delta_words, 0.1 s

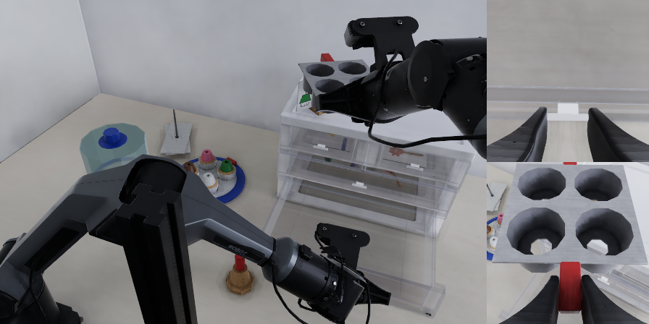R 165 304 512, -11 63 77, 99 0 14, 15. L 167 615 438, 23 75 62, 93 0 -36, 28. Camera 657, 0 62 78, 100 0 0

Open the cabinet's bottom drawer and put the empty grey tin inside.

R tipaway 0 close 15 L left 1 down 1 near 8 tipnear 1 close 10
